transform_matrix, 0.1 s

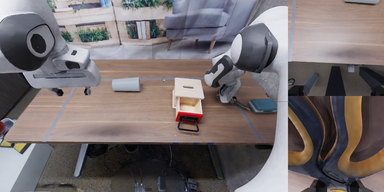R 544 -514 24, -44 -45 -78, 71 -71 1, 24. L 331 253 313, 1 -1 -100, 2 -100 1, 78. Camera 14 19 628, 68 0 -73, -1 -100 -1
right matrix: 0.553 0.708 -0.440 0.544 0.549 -0.707 -0.447 -0.514 -0.627 0.006 -0.779 0.024; gripper: 0.024
left matrix: 1.000 0.023 0.010 0.331 0.023 -1.000 -0.007 0.253 0.010 0.007 -1.000 0.313; gripper: 0.078

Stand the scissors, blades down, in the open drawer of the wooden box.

right matrix: 0.567 0.696 -0.440 0.542 0.553 -0.718 -0.423 -0.496 -0.611 -0.003 -0.792 0.054; gripper: 0.000
